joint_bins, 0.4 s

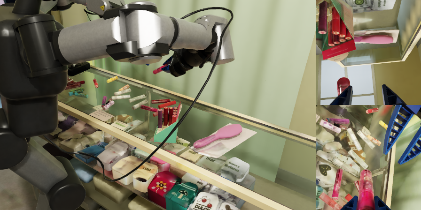R joints 80 -142 -75 -69 5 -78 -59, 415 -168 245, -9 85 -52, 67 44 60, 16. L joints -102 65 -84 -108 -70 -33 104, 423 -45 230, 25 -69 -68, 95 30 5, 29. Camera -156 -1016 648, 47 74 -48, 84 -54 -1

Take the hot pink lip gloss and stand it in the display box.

115 140 136 107 151 143 138 0 115 120 111 130 109 125 86 74
